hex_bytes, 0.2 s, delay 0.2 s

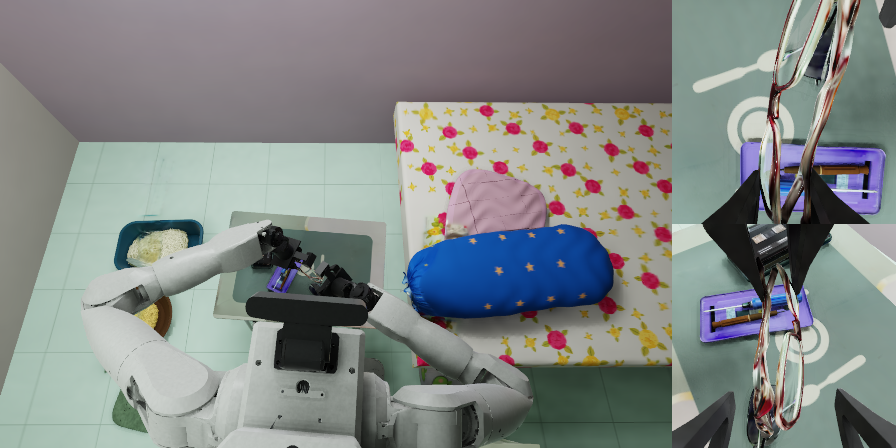R -35 1255 352, -62 64 45, 59 0 81, 62. L -121 1266 408, 30 95 -11, -40 2 -92, 28. Camera 1362, 1 92 40, 100 -1 0

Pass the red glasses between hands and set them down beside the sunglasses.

80E7F78038258067F4619800800800800800800C41
